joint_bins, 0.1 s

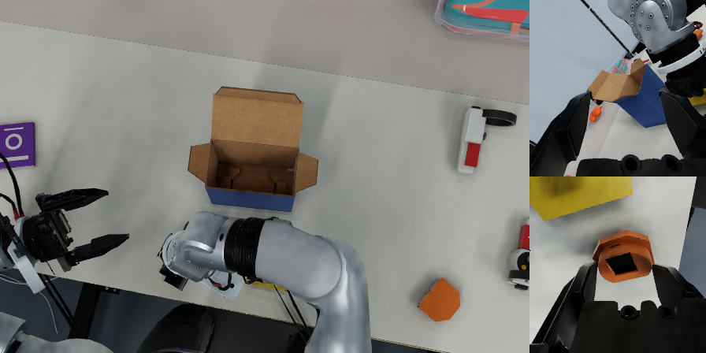R joints -106 -4 95 11 -63 -48 22, 176 124 30, 3 29 -96, -98 19 2, 51. L joints -34 101 -77 11 46 -85 86, 187 196 171, 52 -85 10, -57 -43 -70, 62. Camera 115 -26 899, 24 7 -97, 28 -96 0

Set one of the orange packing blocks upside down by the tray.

128 128 128 128 128 128 128 123 130 128 130 128 127 128 127 194
